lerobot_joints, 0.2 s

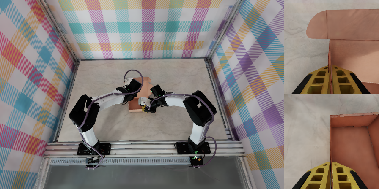R joints 36 104 53 -11 -35 -47, 257 -4 38, -3 69 -73, 100 3 -1, 1. L joints -40 101 65 -22 -31 -35, 376 97 100, 67 10 -74, 8 -99 -6, 1. Camera -162 0 963, 50 0 -86, -1 -100 -1
{"right_j1.pos": 35.9, "right_j2.pos": 104.4, "right_j3.pos": 53.2, "right_j4.pos": -11.1, "right_j5.pos": -34.7, "right_j6.pos": -47.3, "right_grip.pos": 1, "left_j1.pos": -40.4, "left_j2.pos": 101.5, "left_j3.pos": 65.2, "left_j4.pos": -21.7, "left_j5.pos": -30.8, "left_j6.pos": -35.3, "left_grip.pos": 1}

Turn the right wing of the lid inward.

{"right_j1.pos": 35.9, "right_j2.pos": 104.4, "right_j3.pos": 53.2, "right_j4.pos": -11.1, "right_j5.pos": -34.7, "right_j6.pos": -47.3, "right_grip.pos": 0, "left_j1.pos": -40.8, "left_j2.pos": 103.4, "left_j3.pos": 65.7, "left_j4.pos": -22.7, "left_j5.pos": -31.9, "left_j6.pos": -37.1, "left_grip.pos": 0}
